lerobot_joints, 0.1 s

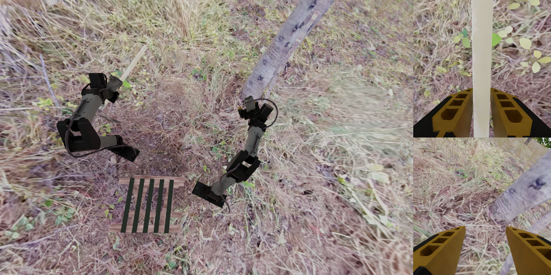R joints -3 118 98 -20 -29 -48, 567 -261 281, 70 45 -56, 69 -63 35, 65. L joints 34 74 46 -28 -2 39, 267 502 213, 45 35 -82, 2 -92 -39, 23. Camera -3 -129 1100, 31 0 -95, 44 -89 14
{"right_j1.pos": -3.5, "right_j2.pos": 118.0, "right_j3.pos": 98.2, "right_j4.pos": -20.2, "right_j5.pos": -29.1, "right_j6.pos": -47.8, "right_grip.pos": 69, "left_j1.pos": 34.3, "left_j2.pos": 73.7, "left_j3.pos": 46.2, "left_j4.pos": -27.6, "left_j5.pos": -1.8, "left_j6.pos": 39.2, "left_grip.pos": 24}

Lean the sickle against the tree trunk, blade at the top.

{"right_j1.pos": -0.7, "right_j2.pos": 112.0, "right_j3.pos": 95.4, "right_j4.pos": -25.9, "right_j5.pos": -30.9, "right_j6.pos": -53.9, "right_grip.pos": 71, "left_j1.pos": 27.1, "left_j2.pos": 72.0, "left_j3.pos": 50.3, "left_j4.pos": -27.1, "left_j5.pos": -5.5, "left_j6.pos": 41.0, "left_grip.pos": 0}
